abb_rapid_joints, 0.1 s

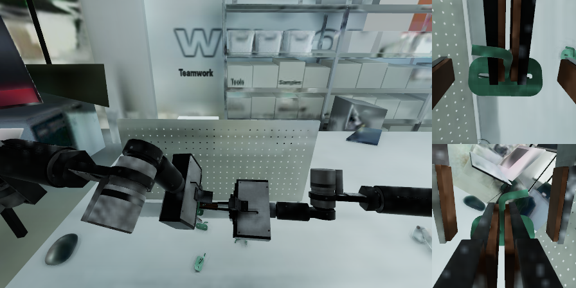R joints -5 68 -4 -98 21 -5 28, 541 16 227, 15 99 -5, 82 -10 57, 3. L joints -17 92 -4 -104 -73 85 -8, 546 30 221, 52 -24 -82, -83 10 -55, 66. Torso joints 474. Base. Camera 121 -2 606, 90 -2 -43, -2 -100 1
T_ROB_R: MoveAbsJ [-5.4,67.6,-4.1,-98.5,21.0,-5.2,28.1], vmax, fine, tool0;
T_ROB_R: g_MoveTo 2.7;
T_ROB_L: MoveAbsJ [-16.9,92.2,-4.3,-103.7,-72.7,84.7,-8.5], vmax, fine, tool0;
T_ROB_L: g_MoveTo 66.1;
Set_torso [473.6];
Set_base [0.0,0.0,0.0];

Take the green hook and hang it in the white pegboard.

T_ROB_R: g_MoveTo 0.0;
T_ROB_L: MoveAbsJ [-17.5,91.7,-5.1,-104.5,-73.5,85.5,-8.5], vmax, fine, tool0;
T_ROB_L: g_MoveTo 64.8;
